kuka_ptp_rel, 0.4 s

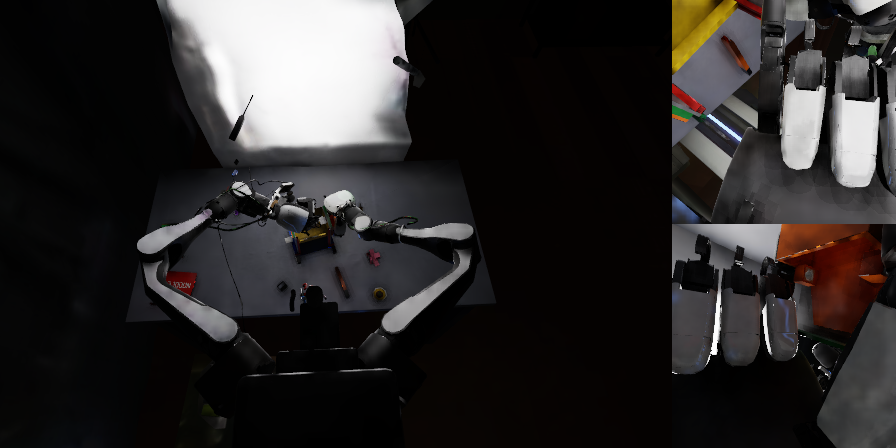R joints -30 -72 61 -105 -27 55, 455 -61 62, -14 55 -82, -96 -27 -1, 62, tips 37 118 72, 41 30 80, 24 76 9, 40 74 -4, 55 73 -17. L joints 16 -70 81 108 -66 53, 468 26 161, 47 -20 -86, -60 -79 -14, 89, tips 25 -130 75, 28 -14 80, 19 -71 12, 33 -72 -1, 47 -71 -13. Camera -169 -33 1194, 48 -3 -88, -4 -100 1

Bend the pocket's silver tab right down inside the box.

R: GRIP(18.5)
L: PTP_REL {A1 0.04, A2 -1.55, A3 2.56, A4 0.22, A5 -2.39, A6 2.66}
L: GRIP(93.5)
